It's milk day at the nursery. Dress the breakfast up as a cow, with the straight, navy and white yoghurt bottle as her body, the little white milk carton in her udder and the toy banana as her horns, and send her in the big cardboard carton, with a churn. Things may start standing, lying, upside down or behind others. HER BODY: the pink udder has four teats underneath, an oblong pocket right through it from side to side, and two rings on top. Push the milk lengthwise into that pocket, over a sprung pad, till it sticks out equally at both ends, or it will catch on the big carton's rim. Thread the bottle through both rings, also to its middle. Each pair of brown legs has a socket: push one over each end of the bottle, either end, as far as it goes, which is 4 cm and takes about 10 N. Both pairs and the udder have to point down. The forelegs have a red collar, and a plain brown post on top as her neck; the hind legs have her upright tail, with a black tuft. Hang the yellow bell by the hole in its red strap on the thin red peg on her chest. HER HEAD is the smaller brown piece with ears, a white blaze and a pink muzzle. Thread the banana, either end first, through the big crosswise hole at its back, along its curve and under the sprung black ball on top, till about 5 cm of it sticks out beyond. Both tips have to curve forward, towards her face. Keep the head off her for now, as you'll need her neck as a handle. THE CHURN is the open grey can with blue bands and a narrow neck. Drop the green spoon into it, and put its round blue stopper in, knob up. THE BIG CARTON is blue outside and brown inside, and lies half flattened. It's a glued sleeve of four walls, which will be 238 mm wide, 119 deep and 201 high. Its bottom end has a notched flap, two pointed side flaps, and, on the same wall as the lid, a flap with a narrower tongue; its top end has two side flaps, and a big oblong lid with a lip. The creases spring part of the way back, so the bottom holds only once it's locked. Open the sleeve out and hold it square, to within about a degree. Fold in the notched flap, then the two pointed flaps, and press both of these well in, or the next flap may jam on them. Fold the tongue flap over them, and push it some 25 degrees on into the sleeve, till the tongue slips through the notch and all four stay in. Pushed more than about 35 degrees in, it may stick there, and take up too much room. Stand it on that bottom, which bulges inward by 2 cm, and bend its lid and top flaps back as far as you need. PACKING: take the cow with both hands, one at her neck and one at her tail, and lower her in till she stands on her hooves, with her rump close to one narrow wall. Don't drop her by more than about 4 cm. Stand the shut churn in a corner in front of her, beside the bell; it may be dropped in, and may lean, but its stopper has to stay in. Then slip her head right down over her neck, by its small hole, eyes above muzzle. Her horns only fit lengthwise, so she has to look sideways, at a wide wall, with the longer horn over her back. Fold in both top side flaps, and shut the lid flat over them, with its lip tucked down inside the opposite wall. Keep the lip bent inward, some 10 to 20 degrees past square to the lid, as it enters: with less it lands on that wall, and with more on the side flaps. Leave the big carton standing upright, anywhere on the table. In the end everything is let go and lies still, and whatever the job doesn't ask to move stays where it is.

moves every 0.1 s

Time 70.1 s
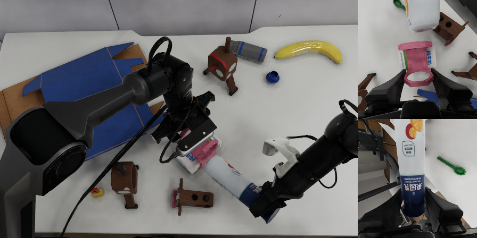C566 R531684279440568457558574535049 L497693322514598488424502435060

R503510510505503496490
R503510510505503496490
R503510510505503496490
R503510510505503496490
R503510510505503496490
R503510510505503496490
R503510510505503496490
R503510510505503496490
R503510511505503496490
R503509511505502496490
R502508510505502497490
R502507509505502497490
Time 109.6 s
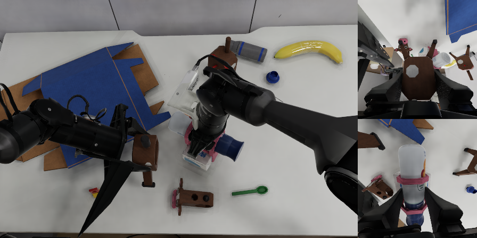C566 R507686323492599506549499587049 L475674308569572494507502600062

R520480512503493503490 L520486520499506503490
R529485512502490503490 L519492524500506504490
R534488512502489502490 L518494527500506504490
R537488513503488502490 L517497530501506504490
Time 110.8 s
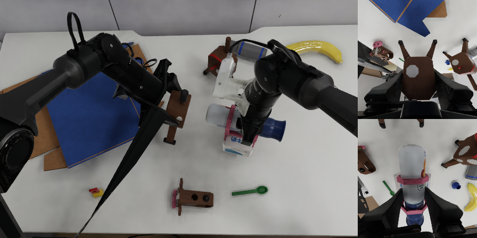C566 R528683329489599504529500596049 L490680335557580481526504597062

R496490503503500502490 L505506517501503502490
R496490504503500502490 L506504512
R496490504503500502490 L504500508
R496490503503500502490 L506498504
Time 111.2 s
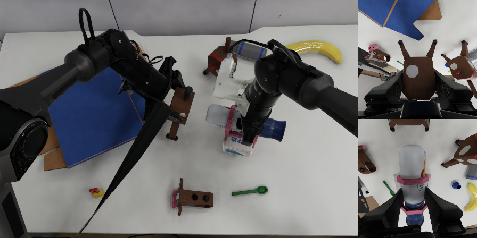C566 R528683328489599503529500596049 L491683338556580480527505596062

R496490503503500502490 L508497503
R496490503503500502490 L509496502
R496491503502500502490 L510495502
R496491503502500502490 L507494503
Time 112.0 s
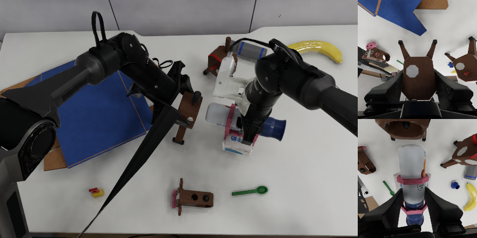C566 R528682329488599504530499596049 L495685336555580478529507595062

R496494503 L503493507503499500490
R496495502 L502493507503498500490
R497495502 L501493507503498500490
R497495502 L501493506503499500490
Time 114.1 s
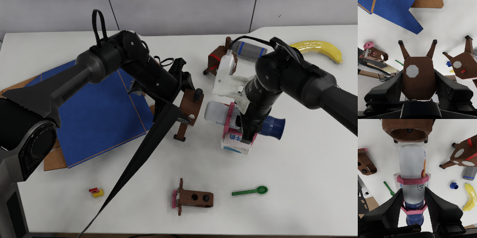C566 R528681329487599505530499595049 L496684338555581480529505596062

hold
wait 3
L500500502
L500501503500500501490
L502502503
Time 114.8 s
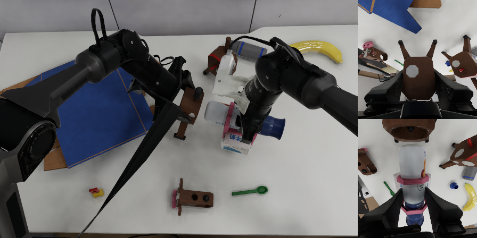C566 R528681329487599505530499595049 L496683339555581481528504596062

L503503502
L504505499
L505506498
L506506497
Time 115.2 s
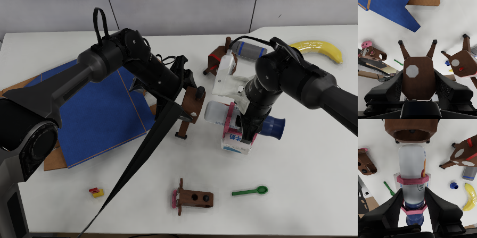C566 R528681329487599505530499596049 L497683339555581481528503596062

L506506497
L505507498
L504508499
L503509500
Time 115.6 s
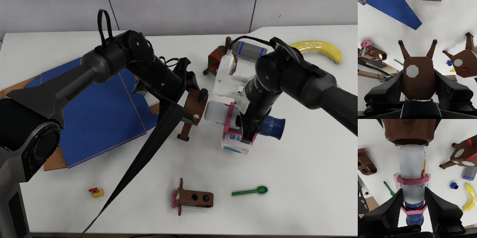C566 R528681329487599505530499596049 L499684338554581480529504596062

L502510500
L503509500
L503509499499500499490
L505508498498500496490
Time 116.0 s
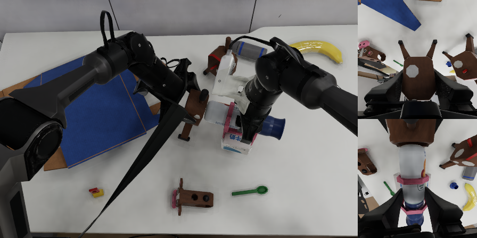C566 R528681329487599505530499596049 L499685338555581481528504596062

L506507497497501494490
L506508495496501493490
L505508496496500494490
L505507496496500494490
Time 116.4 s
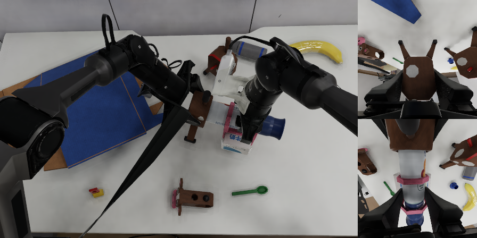C566 R528681329487599505530499596049 L502685337560577479530503595062

L505506497496499494490
L504505497496499494490
L504504497497499495490
L505503498497499495490
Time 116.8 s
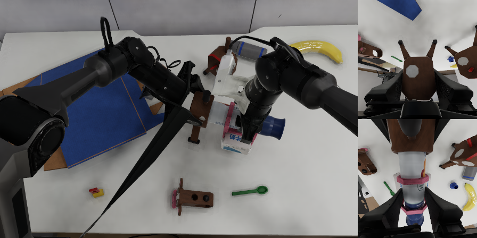C566 R528681329487599505530499596049 L503686337564574478530503595062

L506502498497500495490
L505502498497499496490
L503501498497499497490
L503501499497499498490
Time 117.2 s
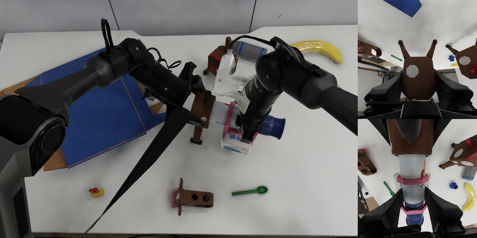C566 R528681329487599505530499595049 L504686337565572477530503595062

L502501499
L501501499
L501501499
L502501499
L502501499
L501501499
L501501499
L501501499
L501501499
L502501499
L501501499
hold
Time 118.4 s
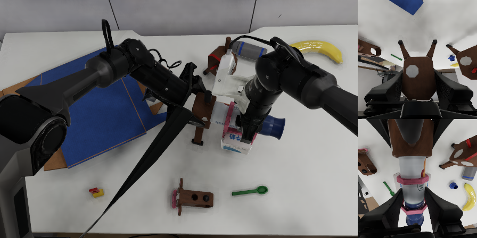C566 R527681329487599505530499596049 L505686336566571477529504596062

hold
L503501499
L505501498
L508500497
L510500497
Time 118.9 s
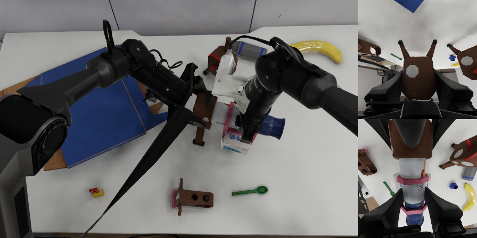C566 R527681329487599505530499596049 L506686336566571476529504595062

L511500497
L511501497
L512500497
L514499497
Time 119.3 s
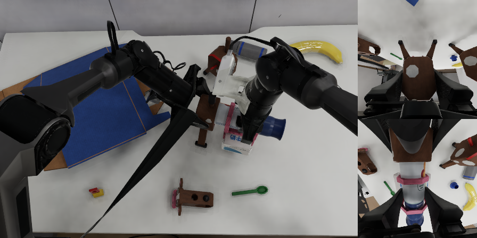C566 R528681329487599505530499595049 L507687335566571476529505595062

L515499497
R498499501 L516498496
R496499501 L517498496
R496499501 L518497495
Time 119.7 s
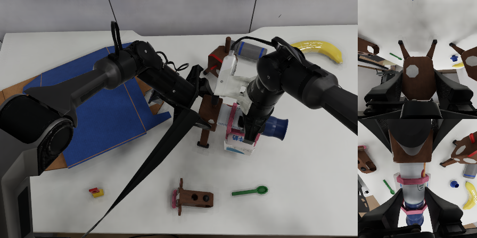C566 R529681329489599504530499595049 L508687335566571476529506595062

R495499501 L520497494
R493498502 L521496493
R492498502 L522496493
R491497503502500503490 L522495492
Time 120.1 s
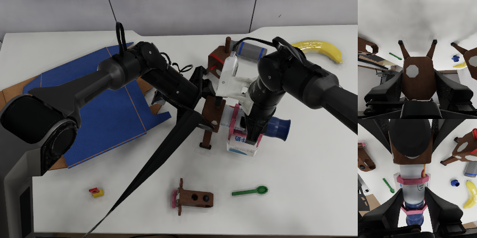C566 R531682328490599503530500595049 L510688334565572475529506595062

R490497503502500503490 L523495492
R490497503502500503490 L523495493
R490497503502500503490 L521495494
R491497503502500503490 L519495495
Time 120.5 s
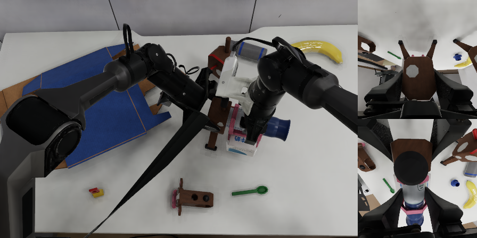C566 R530682328490599503530500595049 L513688334565572475530506595062

R490497503502500503490 L520495493
R490497503502500503490 L522495492
R490497502502500503490 L524495491
R489497502502500503490 L526494491
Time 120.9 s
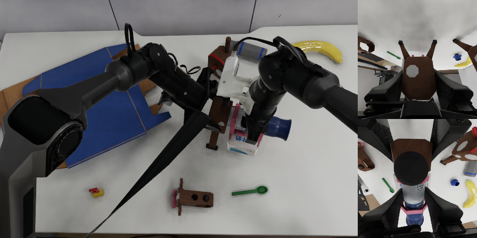C566 R531682329491599504530499595049 L514688334565572475530506595062

R488497502502499503490 L521494492
R487496502502499504490 L515494493
R486496501502499504490 L510494493
R486496502502499504490 L507494494
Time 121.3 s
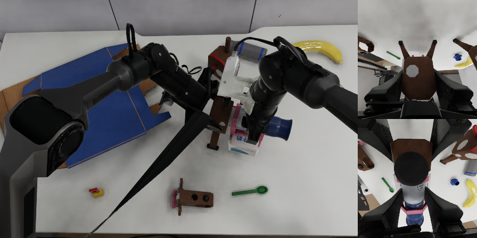C566 R531682329491600504530499595049 L514688334564573475530506595062

R486496502502499504490 L507494495
R487496502502499504490 L505494496
R488496502502499504490 L503494497
R488496503502499504490 L502495498
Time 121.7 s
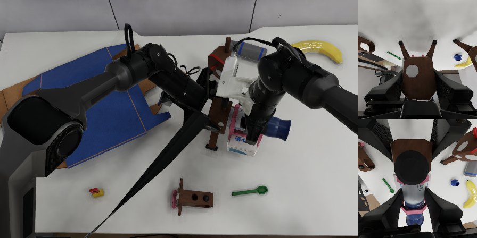C566 R531682329491599504530499595049 L514688334564572475530506595062

R489496503502499504490 L500495499
R490497502502499503490 L499495500
R491497502502499503490 L497495500
R493497502 L499496500
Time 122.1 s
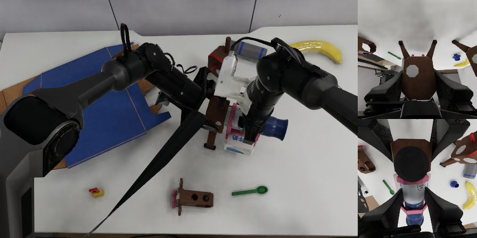C566 R529682329489599505530499595049 L512688334565572476530505595062

R494497501 L501496500
R496498501 L502496499
R496497501 L503496499
R496497501 L503496499
R496498501 L502496499
R496498501 L503496499
R496497501 L503496499
R496497500 L503496499
R497498501 L502496499
R496498501 L503496499
R496497500 L502497499
R497497501 L503497499
R496497501 L501498500
R496497501 L499500500500500500490
R496497501 L500500500500500500514
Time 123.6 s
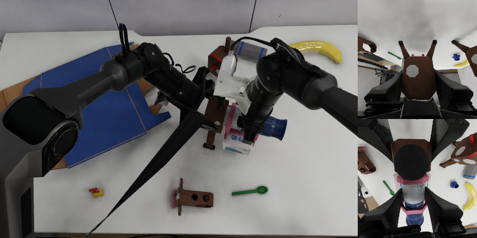C566 R529681329488599505530499595049 L512688334565572476530505595062

R497497501 L500500500500500500514
R497497501 L500500500500500500512
R500498503
R503498504
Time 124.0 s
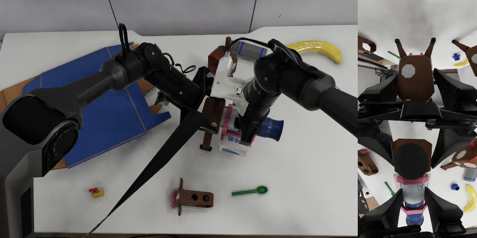C566 R527681328486599505529499596049 L512687334566571476529506595075

R504498504
R504499504
R504499503 L492492503
R504499503 L484483505
R504499503 L477476506
R505499503 L473474507
R505499503 L476479507503502502500
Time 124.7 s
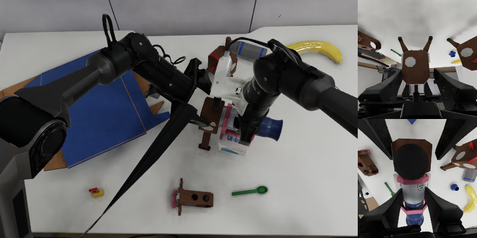C566 R526681329486599505528499596049 L508681336566571476530505595075

R505499503 L481483507505505502500
R505499503 L488491508510509504508
R505499502 L494497509515513504508
R507499502500506499490 L496501510518516505500
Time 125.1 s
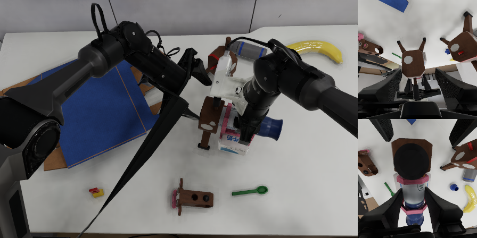C566 R526681329486599505529499596049 L503676340563575479538495592082

R508500502500511499490 L499503508518517505500
R510500501500515499490 L500505507518518506500
R511499501500517499490 L501508507518518506500
R512499501500517499490 L500509508518517506500
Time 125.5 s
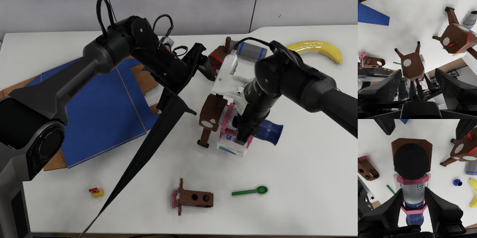C566 R527681328486599506540500592049 L504676343557581483553481583082

R512499502501517499490 L501508508518517506500
R512499503501517499490 L501508509518517506500
R513499503501517499490 L501507511519517505500
R513499503501518499490 L501507512519517505500
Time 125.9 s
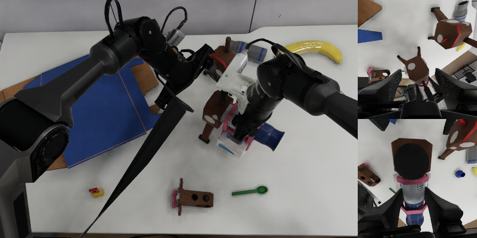C566 R528681327487599507555501583049 L505676345550586488568470567082

R513499503501518499490 L502507512520517505500
R513500503501519499490 L502507512520517505500
R514500503501520499490 L502506513520516505500
R514499503501521499490 L502506513520516506500
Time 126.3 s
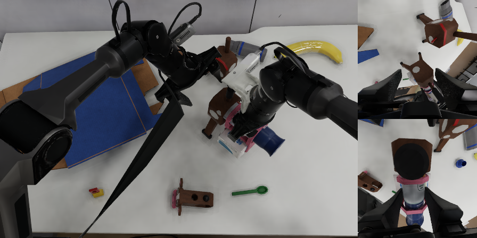C566 R530681327489599509572501569049 L506677349545589498581460543082

R514499503501522498490 L502506512520516506500
R515499503502522498490 L501505511520517506500
R516499503502523498490 L501505511519517505500
R515499503502524499490 L501505511519517505500
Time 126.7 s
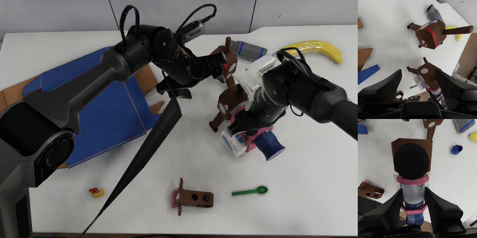C566 R533681326493599511585501552049 L507678352542591507588458523082

R515499503501524499490 L501503511520517505500
R514499502501524499490 L501503511520517505500
R515499502501524499490 L501502511520517505500
R515499502501525498490 L502502511520517505500
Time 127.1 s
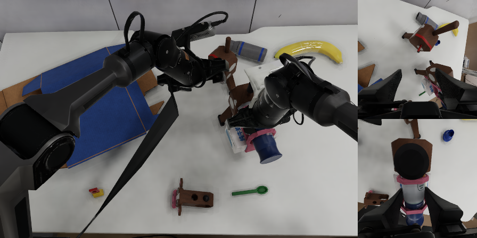C566 R535681325496599512597501525049 L508678355541590518591460495082

R515500502502525498490 L502502511521517505500
R516500502501525498490 L502501511521517506500
R516500501501524498490 L503501512521517506500
R516499501501524498490 L504501514521516506500
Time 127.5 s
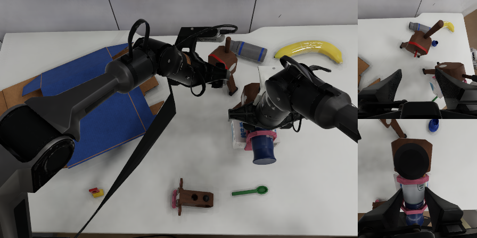C566 R537681325500599513600501498049 L510679358541587529590467471082

R517499501501524498490 L504501515521516505500
R517500500500525498490 L505501516521515505500
R517500499500525498490 L505501516520514505500
R519500498500525497490 L506502516519512505500
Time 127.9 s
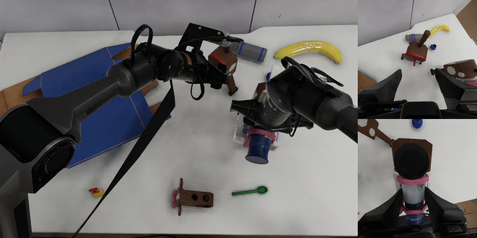C566 R539681325502599513596502471049 L512677363544581540585478452082

R520500498499524497490 L506505515517512506500
R520500498499524496490 L505507514516511506500
R520500498499525496490 L505507513515511505500
R520500498499525496490 L505505513515510505500
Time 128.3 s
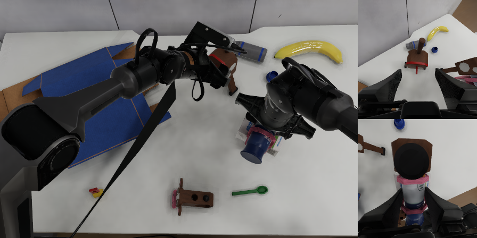C566 R540681324505599511585502447049 L514677367545575548579492439082

R520500498499525497490 L505505513515510505500
R520500498499525497490 L503505508510506503500
R521500498499525496490 L501505504506504502500
R521500498499525496490 L500505502
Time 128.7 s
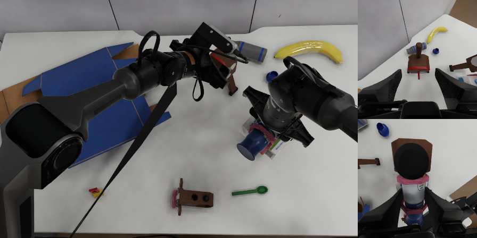C566 R542681323507599509568502426049 L515677369547572552574500433082

R521499498499525496490 L500505501
R522499498499525496490 L500505501
R522499498498525496490 L499505501
R521499498498525496490 L499505501
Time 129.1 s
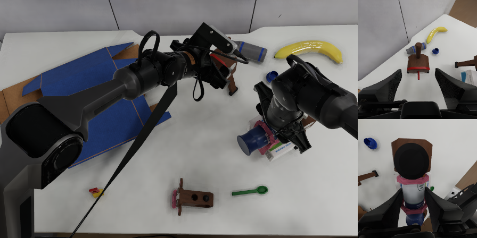C566 R545681322509599506546501411049 L515678369547572552574500433082

R521499498498525496490 L499505501
R520500497498525496490 L499505501
R520501497498526496490 L499505501
R518501497498518496490 L499505501
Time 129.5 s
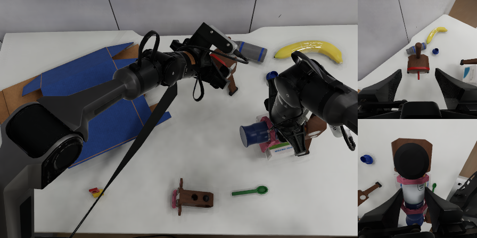C566 R547681322510599503521501402049 L515678369547572552574500432082

R516501497498510496490 L499505501
R514501497498504495490 L499505501
R513501497498502495490 L499505501
R512501497498502495490 L499505501
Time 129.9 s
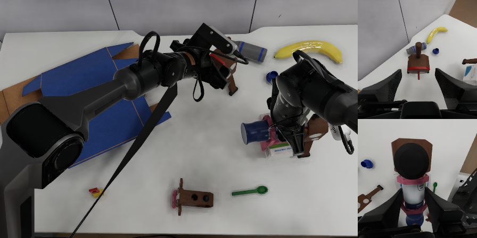C566 R547681322510599503517501401049 L515678369547571552574500433082

R513501497497502495490 L500503501
R513501497497502495490
R513501498498501495490
R512501497498501496490
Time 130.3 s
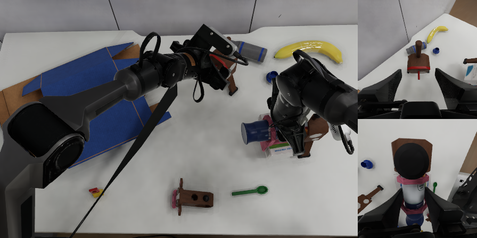C566 R547680322510599503516501401049 L515679369547572552574500433082

R512501497498501496490
R512502498498501495490
R512502497498501495490
R512502497498501496490
R513501498498501496490 L502504503
R513501498498501495490 L505508506
R512502497498501495490 L508510509
R512502497498501496490 L509509510
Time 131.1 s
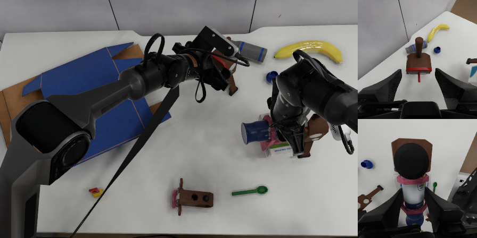C566 R547680322510599503516501401049 L517683371546572551574500433082

R513502498498501496490 L509507509
R513502498498501495490 L508505508
R512501497498501495490 L507504507
R512501497498501496490 L507503506
